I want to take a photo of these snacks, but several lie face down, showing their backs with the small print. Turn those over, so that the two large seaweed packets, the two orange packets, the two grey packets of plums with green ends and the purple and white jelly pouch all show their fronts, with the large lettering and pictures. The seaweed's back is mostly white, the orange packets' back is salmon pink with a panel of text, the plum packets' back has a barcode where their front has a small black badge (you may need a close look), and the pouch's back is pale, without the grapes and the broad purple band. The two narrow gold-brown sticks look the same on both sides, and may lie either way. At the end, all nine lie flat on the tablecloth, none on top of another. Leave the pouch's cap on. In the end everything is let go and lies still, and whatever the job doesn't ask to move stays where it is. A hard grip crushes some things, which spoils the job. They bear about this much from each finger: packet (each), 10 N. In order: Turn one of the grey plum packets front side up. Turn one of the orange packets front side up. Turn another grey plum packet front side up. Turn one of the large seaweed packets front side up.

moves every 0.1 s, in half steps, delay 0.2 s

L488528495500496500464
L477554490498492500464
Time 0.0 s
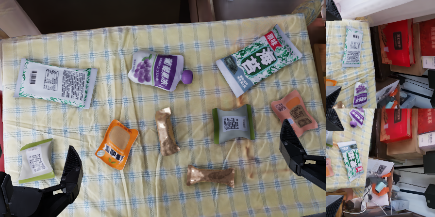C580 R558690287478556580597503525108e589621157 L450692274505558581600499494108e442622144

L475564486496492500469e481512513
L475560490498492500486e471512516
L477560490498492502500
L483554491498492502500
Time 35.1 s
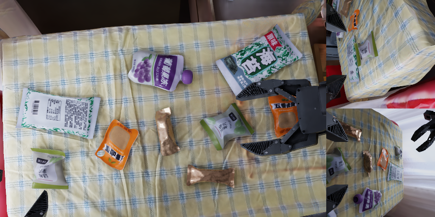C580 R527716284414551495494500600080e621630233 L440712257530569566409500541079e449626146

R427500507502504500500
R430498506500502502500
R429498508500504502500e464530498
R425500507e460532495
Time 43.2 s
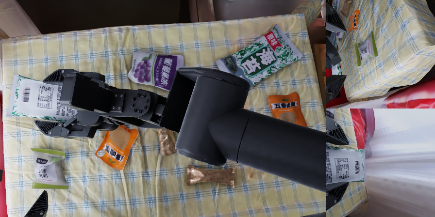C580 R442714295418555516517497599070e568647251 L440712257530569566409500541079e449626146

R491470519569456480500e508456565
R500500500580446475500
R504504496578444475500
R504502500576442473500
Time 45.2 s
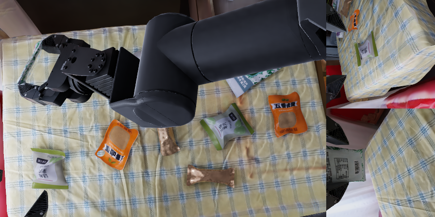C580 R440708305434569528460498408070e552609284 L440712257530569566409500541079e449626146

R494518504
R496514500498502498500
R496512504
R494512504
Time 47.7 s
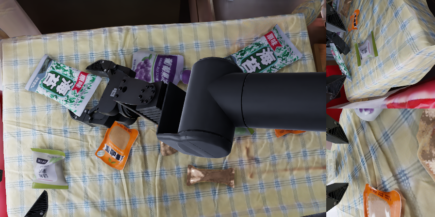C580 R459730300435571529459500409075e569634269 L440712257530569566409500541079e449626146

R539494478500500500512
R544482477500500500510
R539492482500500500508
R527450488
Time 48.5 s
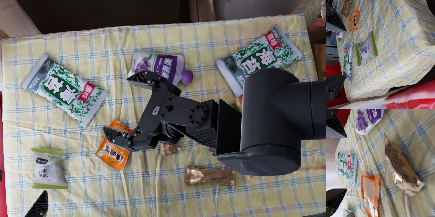C580 R475718291436571529459500409092e590629269 L440712257530569566409500541079e449626146

hold
hold
hold
hold
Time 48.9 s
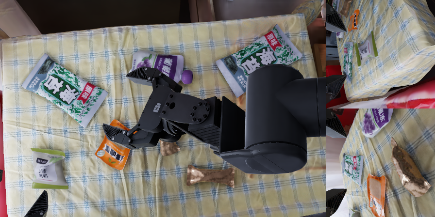C580 R475716291435570529459500409092e591627270 L440712257530569566409500541079e449626146

hold
hold
hold
hold
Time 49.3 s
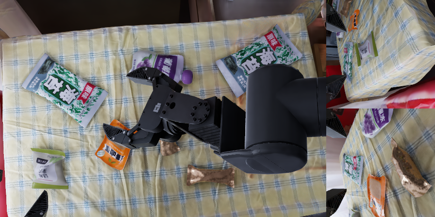C580 R476716292435570529459500409092e591627270 L440712257530569566409500541079e449626146

hold
hold
hold
hold
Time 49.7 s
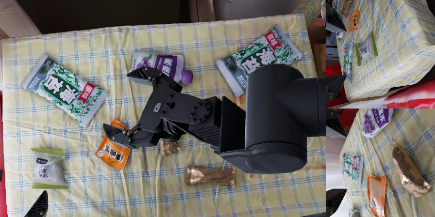C580 R476716292435570529459500409092e591627270 L440712257530569566409500541079e449626146

hold
hold
hold
hold
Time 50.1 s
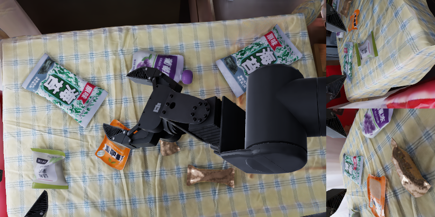C580 R476716292435570529459500409092e591627270 L440712257530569566409500541079e449626146

done
